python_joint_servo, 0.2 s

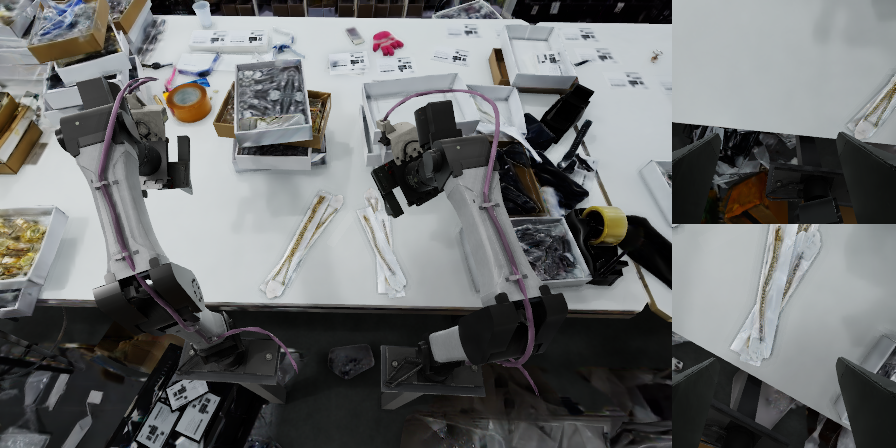R joints 13 81 89 -69 -10 -19, 289 -141 243, 42 29 -86, 58 -82 1, 87. L joints 26 86 104 -83 7 16, 265 346 281, 44 8 -89, 15 -99 -1, 87. Camera -153 -22 878, 51 3 -86, 5 -100 0
right.servo_j([0.229, 1.419, 1.557, -1.208, -0.183, -0.335])
right.gripper.move(0.087)
left.servo_j([0.451, 1.497, 1.820, -1.443, 0.124, 0.281])
left.gripper.move(0.087)

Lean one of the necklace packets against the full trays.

right.servo_j([0.303, 1.425, 1.503, -1.132, -0.246, -0.412])
left.servo_j([0.513, 1.472, 1.806, -1.418, 0.163, 0.315])
